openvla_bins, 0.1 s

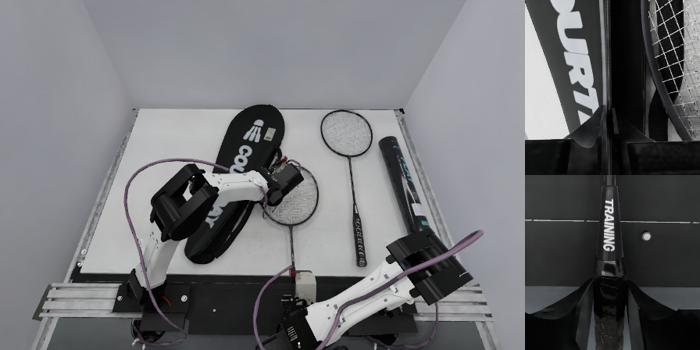R 89 386 724, 1 17 99, 100 -4 -1, 26. L -50 47 958, -29 -20 94, 65 68 34, 8. Camera 854, -1 -57 -82

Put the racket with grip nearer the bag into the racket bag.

124 128 128 127 128 128 0 128 128 128 128 128 128 0
